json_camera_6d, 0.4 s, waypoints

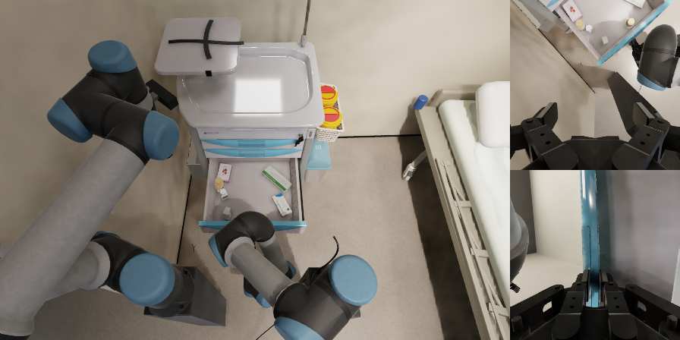R -16 292 1291, 0 -98 -21, 1 -21 98, 12. L -265 -66 777, 1 51 86, 74 57 -35, 85. Camera 938, -2 -51 -86
{"right": {"position": [-0.016, 0.292, 1.291], "rotation": [1.000, 0.004, -0.010, 0.011, -0.210, 0.978], "gripper": 0.012}, "left": {"position": [-0.265, -0.066, 0.777], "rotation": [0.667, -0.646, 0.370, 0.745, 0.571, -0.347], "gripper": 0.085}}

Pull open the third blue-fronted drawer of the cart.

{"right": {"position": [-0.016, 0.296, 1.292], "rotation": [1.000, -0.001, -0.016, 0.016, -0.198, 0.980], "gripper": 0.003}, "left": {"position": [-0.265, -0.066, 0.777], "rotation": [0.667, -0.646, 0.370, 0.745, 0.571, -0.347], "gripper": 0.085}}
